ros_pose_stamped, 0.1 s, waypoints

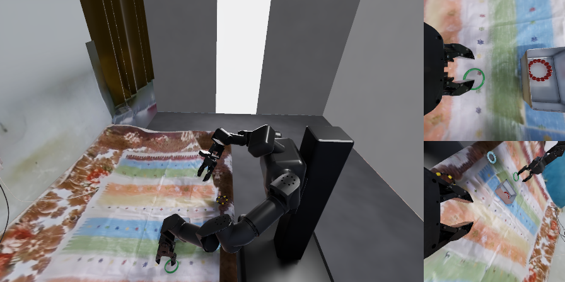R 421 -217 187, 44 39 -81, 65 -76 -1, 30. L 561 293 54, 14 2 -99, -99 0 -14, 29. Camera 283 825 1173, 5 -84 -54, -100 -6 0
right_pose: {position: {x: 0.4206, y: -0.2173, z: 0.1873}, orientation: {x: -0.892, y: -0.329, z: -0.289, w: 0.110}}
right_gripper: {position: 0.0302}
left_pose: {position: {x: 0.5608, y: 0.2934, z: 0.0540}, orientation: {x: -0.706, y: 0.704, z: -0.044, w: 0.057}}
left_gripper: {position: 0.0292}

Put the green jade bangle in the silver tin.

right_pose: {position: {x: 0.4204, y: -0.2172, z: 0.1871}, orientation: {x: -0.893, y: -0.329, z: -0.288, w: 0.110}}
right_gripper: {position: 0.0297}
left_pose: {position: {x: 0.5629, y: 0.2920, z: 0.0480}, orientation: {x: -0.704, y: 0.707, z: -0.041, w: 0.053}}
left_gripper: {position: 0.0296}
